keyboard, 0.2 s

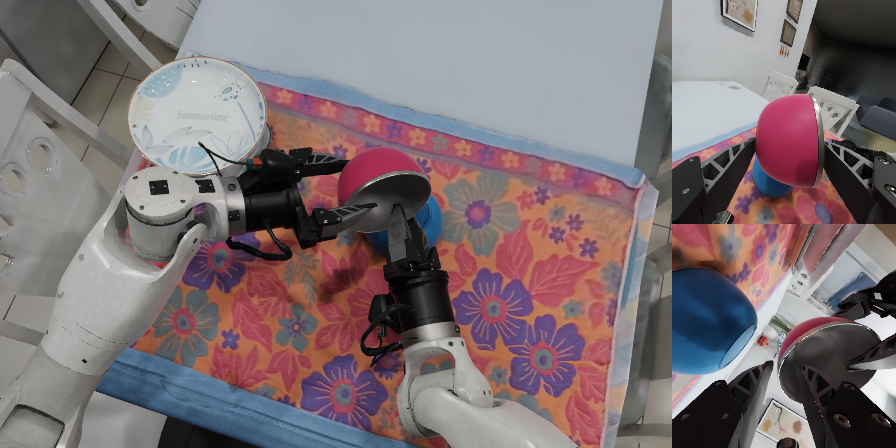R 99 811 295, -17 1 99, -57 -82 -9, 29. L 26 763 317, 93 27 25, 31 -25 -92, 67. Camera 942, 0 94 33, 100 0 0

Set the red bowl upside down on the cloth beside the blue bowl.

R> d11 s25 L> a1 s1 i1 x41
